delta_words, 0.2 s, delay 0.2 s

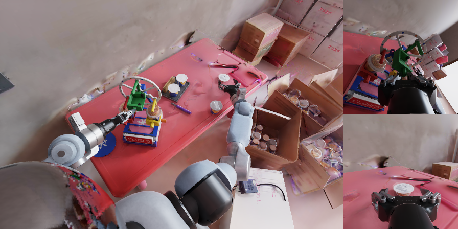R 352 851 835, -11 21 97, 99 0 11, 96. L -160 629 433, 51 41 76, 70 -71 -9, 16. Camera 883, 0 83 55, 100 0 0

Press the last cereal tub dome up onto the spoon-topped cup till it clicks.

R left 2 down 8 away 21 tipaway 0 open 1 L close 16
